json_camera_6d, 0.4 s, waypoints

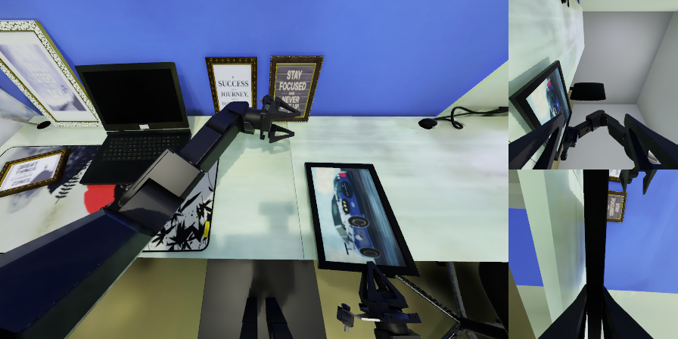R 288 243 378, -2 -85 53, -5 -53 -85, 15. L 111 -128 431, 98 17 -12, -2 -50 -87, 72. Base. Camera 495, -1 -50 -86
{"right": {"position": [0.288, 0.243, 0.378], "rotation": [-0.999, 0.046, 0.027, -0.047, -0.532, -0.846], "gripper": 0.015}, "left": {"position": [0.111, -0.128, 0.431], "rotation": [0.209, -0.851, 0.482, -0.017, -0.496, -0.868], "gripper": 0.072}, "base": [0.000, 0.000, 0.000]}

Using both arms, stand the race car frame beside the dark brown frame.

{"right": {"position": [0.299, 0.208, 0.374], "rotation": [-0.993, -0.068, 0.098, -0.046, -0.544, -0.838], "gripper": 0.000}, "left": {"position": [0.107, -0.125, 0.436], "rotation": [0.206, -0.846, 0.492, -0.008, -0.504, -0.864], "gripper": 0.073}, "base": [0.000, 0.000, 0.000]}
